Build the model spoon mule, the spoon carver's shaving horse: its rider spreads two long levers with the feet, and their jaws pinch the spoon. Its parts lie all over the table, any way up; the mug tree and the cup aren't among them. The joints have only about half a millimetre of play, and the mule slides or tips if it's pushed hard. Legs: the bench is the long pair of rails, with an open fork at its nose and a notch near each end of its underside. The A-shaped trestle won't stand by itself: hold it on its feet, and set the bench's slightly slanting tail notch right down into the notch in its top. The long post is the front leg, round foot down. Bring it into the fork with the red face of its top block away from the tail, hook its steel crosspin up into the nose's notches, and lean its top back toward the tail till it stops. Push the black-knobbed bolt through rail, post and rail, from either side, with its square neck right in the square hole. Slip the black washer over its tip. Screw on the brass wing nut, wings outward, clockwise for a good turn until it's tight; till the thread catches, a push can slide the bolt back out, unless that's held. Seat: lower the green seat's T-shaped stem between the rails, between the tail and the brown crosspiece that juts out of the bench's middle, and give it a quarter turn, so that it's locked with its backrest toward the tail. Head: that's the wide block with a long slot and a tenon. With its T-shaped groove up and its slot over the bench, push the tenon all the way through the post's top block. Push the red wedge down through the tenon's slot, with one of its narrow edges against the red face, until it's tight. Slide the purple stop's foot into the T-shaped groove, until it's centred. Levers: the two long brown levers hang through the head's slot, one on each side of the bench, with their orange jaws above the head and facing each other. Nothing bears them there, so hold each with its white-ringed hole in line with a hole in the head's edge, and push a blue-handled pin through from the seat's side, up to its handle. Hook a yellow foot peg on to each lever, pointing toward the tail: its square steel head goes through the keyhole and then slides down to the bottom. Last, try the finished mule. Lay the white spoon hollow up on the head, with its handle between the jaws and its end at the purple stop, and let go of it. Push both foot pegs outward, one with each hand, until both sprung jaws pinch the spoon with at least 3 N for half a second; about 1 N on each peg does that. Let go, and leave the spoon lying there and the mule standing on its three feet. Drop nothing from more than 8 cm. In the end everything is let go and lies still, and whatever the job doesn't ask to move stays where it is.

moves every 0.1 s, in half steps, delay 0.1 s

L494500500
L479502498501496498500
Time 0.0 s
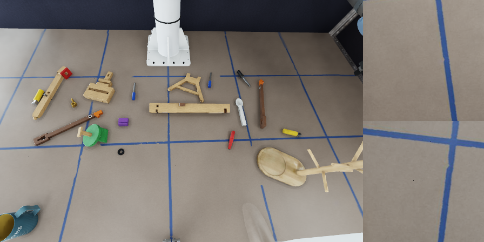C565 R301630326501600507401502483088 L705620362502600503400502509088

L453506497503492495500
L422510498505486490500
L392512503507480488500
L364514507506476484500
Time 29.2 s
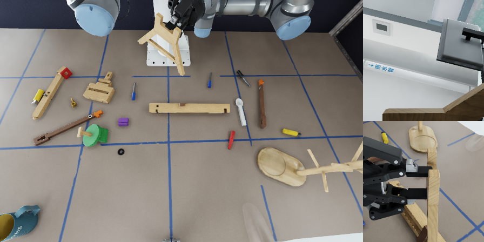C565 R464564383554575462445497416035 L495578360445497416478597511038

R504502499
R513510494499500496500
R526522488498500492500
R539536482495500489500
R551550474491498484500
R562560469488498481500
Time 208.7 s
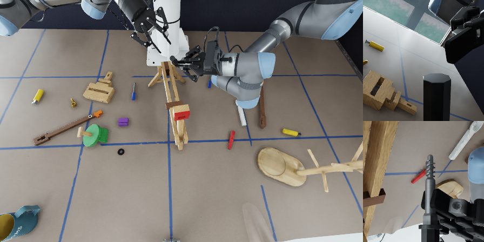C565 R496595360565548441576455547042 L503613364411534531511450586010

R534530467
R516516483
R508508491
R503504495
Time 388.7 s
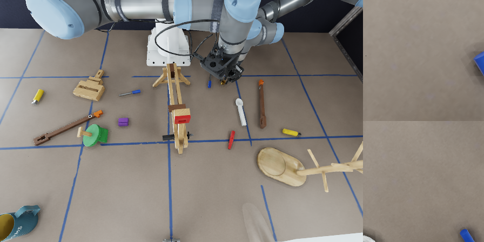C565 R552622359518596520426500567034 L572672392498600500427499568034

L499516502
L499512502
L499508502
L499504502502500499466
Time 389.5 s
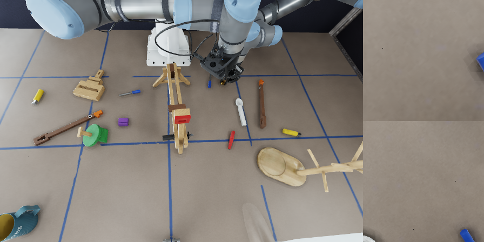C565 R552622359518596520426500567034 L572674392498600500427499568023

L500500500500500500480
L501500502500500500480
L501500502500500500480
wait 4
L501494502
L501488502
L502478501
L502468499
L502462499
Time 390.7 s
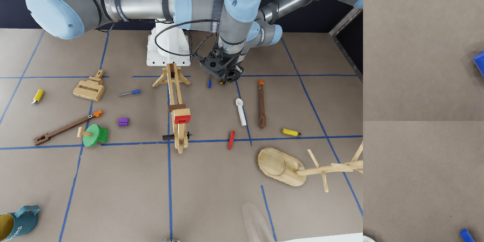C565 R552622359518596520426500567034 L572673393498600500427499568020

L503458497
L503458497
L503460497
L503464497
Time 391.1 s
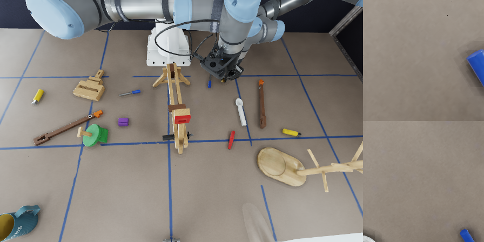C565 R552622359518596520426500567034 L572669393498600500427499568020

L503468497
L503476497
L503484497
L504490499
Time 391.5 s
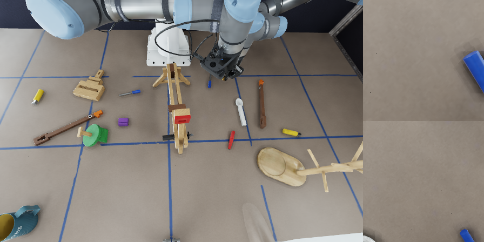C565 R552622359518596520426500567034 L572666393498600500427499568020

L504494499
L504496499
hold
hold
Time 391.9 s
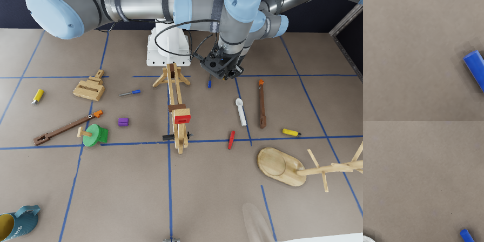C565 R552622359518596520426500567034 L572664393498600500427499568020

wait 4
R495498497
R484496488499494498500
R467490472497486497500
R445484454496478495500
R420476434496468493500
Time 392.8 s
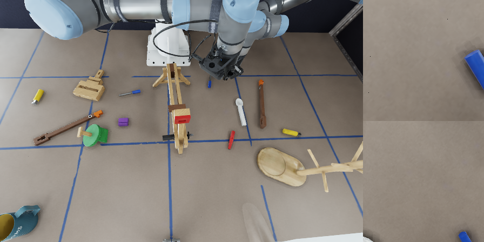C565 R551622358518596520424501565034 L572664392498600500427499568020

R397470420495460489500
R377462409492454488500
R361454404492448486500
R348446401491444484500
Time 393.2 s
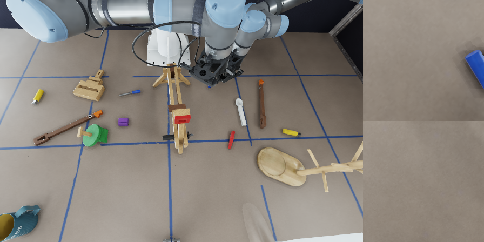C565 R539618349518596520415505553034 L572665392498600500427499568020

R337440402490440482500
R330434407490438480500
R329430415488438481500
R329426424487440479500
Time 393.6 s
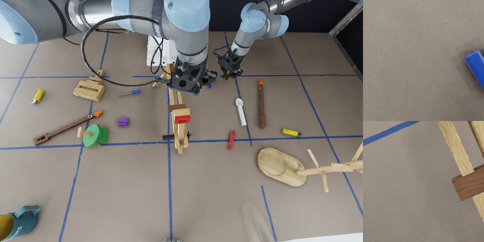C565 R520612337520596521406513530034 L572664392498600500427499568020

R336426434487442479500
R348430445488446481500
R362434456489452483500
R381442466489458484500
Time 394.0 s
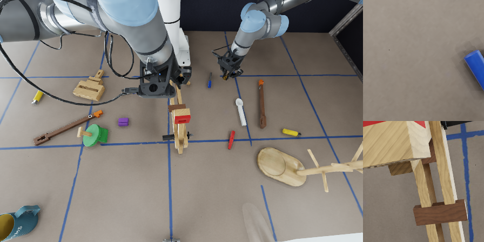C565 R501604329523595522403522506034 L572664392498600500427499568020

R403450475492466486500
R430464483493474490500
R455476488496484493500
R475484493497490497500
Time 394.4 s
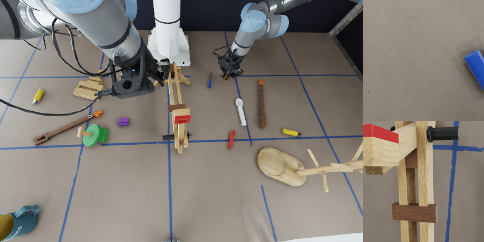C565 R488598326525594522404528490034 L572665392498600500427499568020

R486490496
R493494498
R498496499
hold
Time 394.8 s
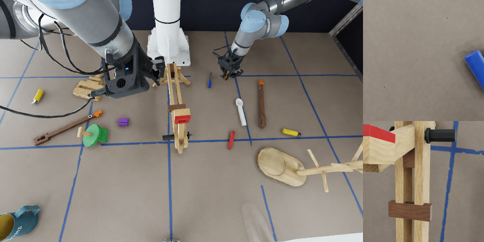C565 R486596325525594522405528487034 L572665392498600500427499568020

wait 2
R503504495499498498500
R507518481496488495500
R513540459493474490500
R518566434489458484500
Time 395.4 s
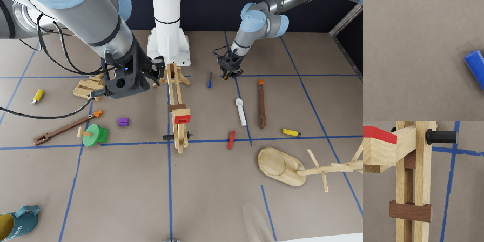C565 R486597324526594522406529485034 L572664392498600500427499568020

R520592413484444480500
R518612399478430475500
R513628390475422472500
R504638388472416471500
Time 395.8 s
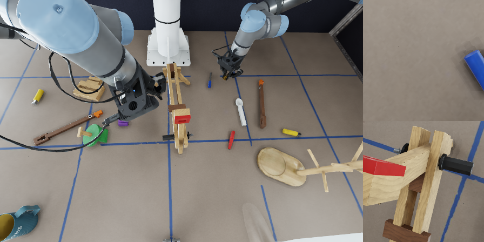C565 R488607315528593522414535464034 L572664392498600500427499568020

R493640392472414469500
R483636401471418471500
R477624415473424473500
R474606433477436478500
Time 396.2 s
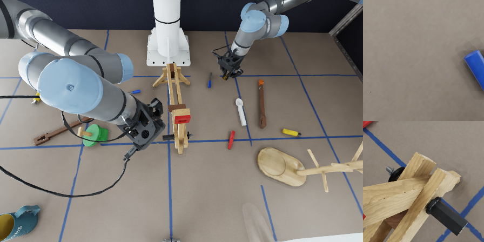C565 R488621303532592522433538436034 L572664392498600500427499568020

R477580452482452482500
R485552469488470489500
R490530482494482493500
R497514490497492497500
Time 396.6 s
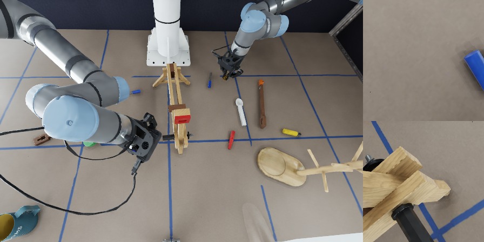C565 R485634295535591522456536418034 L572664392498600500427499568020

R501506496
hold
hold
hold
